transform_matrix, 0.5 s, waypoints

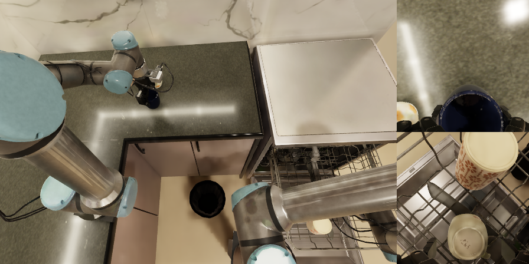R 337 -673 596, -7 17 -98, 43 90 12, 88. L 465 279 913, 0 0 -100, -100 -8 0, 76. Camera 33 -155 1662, 40 21 -89, 33 -94 -7
right matrix: -0.900 0.429 -0.073 0.337 0.414 0.895 0.166 -0.673 0.137 0.119 -0.983 0.596; gripper: 0.088
left matrix: 0.084 -0.996 0.002 0.465 -0.996 -0.084 0.001 0.279 -0.001 -0.002 -1.000 0.913; gripper: 0.076

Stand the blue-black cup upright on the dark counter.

right matrix: -0.902 0.426 -0.073 0.336 0.411 0.897 0.162 -0.668 0.135 0.116 -0.984 0.563
left matrix: 0.084 -0.996 0.003 0.465 -0.996 -0.084 0.001 0.279 -0.001 -0.003 -1.000 0.912; gripper: 0.036
